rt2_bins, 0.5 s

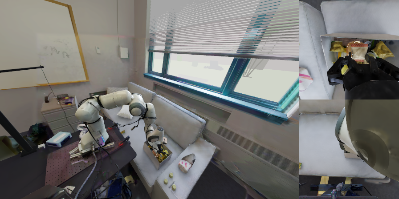R 461 -306 106, 0 0 -100, 9 100 0, 52. Camera -73 -677 1075, 62 64 -45, 74 -67 6

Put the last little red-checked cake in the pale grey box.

0 128 128 134 128 128 129 71
